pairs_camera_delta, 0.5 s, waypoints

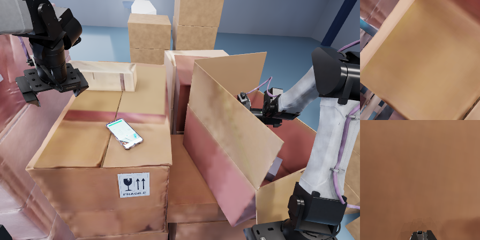R 168 -23 719, -96 -8 26, 19 48 86, 0. L -339 -62 520, -39 50 77, 72 -35 59, 89. Camera 520, 8 -77 -64

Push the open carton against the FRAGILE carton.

R: position x=+1 y=+71 z=+47 rotation rx=-2.0 ry=-2.3 rz=+1.6 | L: position x=+7 y=-3 z=-4 rotation rx=+0.9 ry=+1.8 rz=-1.2 grip=+1
